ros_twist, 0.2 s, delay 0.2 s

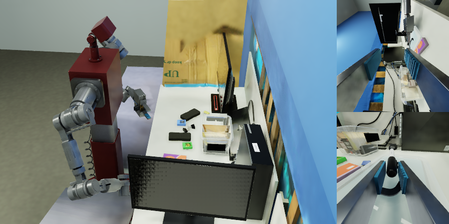R 432 -188 45, 90 39 -20, 39 -92 -4, 21. L 223 122 181, 52 -85 0, 0 0 -100, 42. Camera 503 -1498 1314, -9 82 -56, 99 10 0

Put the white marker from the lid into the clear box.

right_twist: {linear: {x: 0.026, y: 0.020, z: 0.017}, angular: {x: 0.00, y: -0.06, z: -0.03}}
right_gripper: {position: 0.000}
left_twist: {linear: {x: 0.000, y: 0.000, z: 0.000}, angular: {x: 0.00, y: 0.00, z: 0.00}}
left_gripper: {position: 0.042}
